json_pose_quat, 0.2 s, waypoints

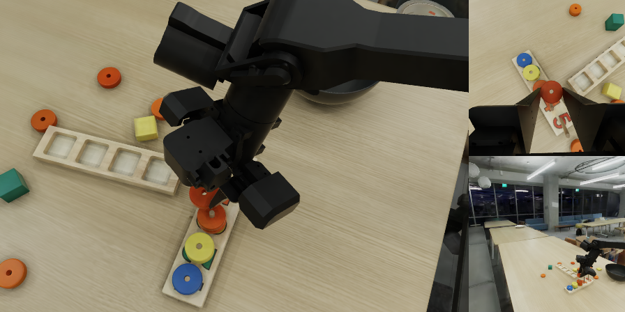R 509 -58 73, 35 32 -88, 68 -73 0, 33. Camera 456 129 549, 4 -44 -89, -100 -9 -1
{"arm": {"position": [0.509, -0.058, 0.073], "rotation": [0.089, -0.902, -0.357, -0.227], "gripper": 0.033}}

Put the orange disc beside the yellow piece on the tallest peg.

{"arm": {"position": [0.507, -0.054, 0.072], "rotation": [0.095, -0.892, -0.381, -0.224], "gripper": 0.027}}
